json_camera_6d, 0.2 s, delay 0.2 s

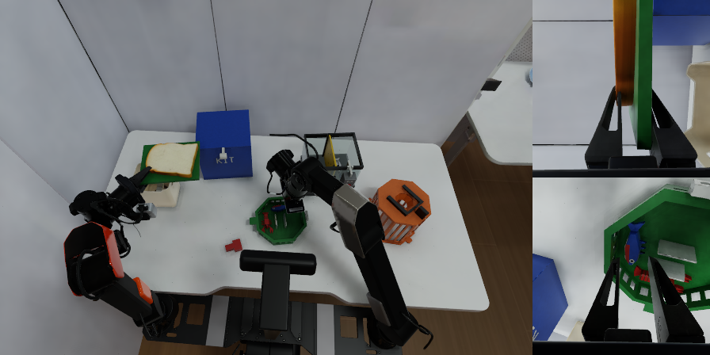R 66 76 983, -11 34 93, 19 93 -31, 25. L -323 -17 880, 55 -70 46, 0 55 83, 18. Camera 933, 0 -55 -84
{"right": {"position": [0.066, 0.076, 0.983], "rotation": [0.974, -0.146, 0.171, 0.194, 0.930, -0.311], "gripper": 0.025}, "left": {"position": [-0.323, -0.017, 0.880], "rotation": [0.833, 0.459, -0.309, 0.004, 0.553, 0.833], "gripper": 0.018}}

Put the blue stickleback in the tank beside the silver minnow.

{"right": {"position": [0.062, 0.085, 0.994], "rotation": [0.980, -0.117, 0.163, 0.166, 0.927, -0.336], "gripper": 0.024}, "left": {"position": [-0.323, -0.017, 0.880], "rotation": [0.833, 0.459, -0.308, 0.002, 0.554, 0.833], "gripper": 0.000}}
